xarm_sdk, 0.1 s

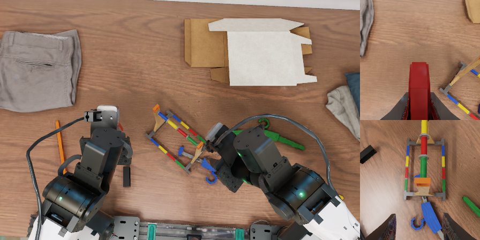R 185 -35 213, 35 52 -78, 80 -59 -4, 41. L 229 209 223, 73 5 -68, 6 -100 -1, 16. Camera 48 39 921, 29 2 -96, 6 -100 0
right.set_servo_cartesian([185.4, -34.6, 213.5, -177.3, -38.4, 51.8])
right.set_gripper_position(369)
left.set_servo_cartesian([228.5, 208.6, 223.1, -179.1, -47.1, 2.5])
left.set_gripper_position(144)

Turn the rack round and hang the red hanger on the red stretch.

right.set_servo_cartesian([186.5, -37.4, 216.3, -179.3, -38.9, 52.6])
right.set_gripper_position(379)
left.set_servo_cartesian([228.4, 208.7, 223.3, -179.1, -47.1, 2.6])
left.set_gripper_position(0)
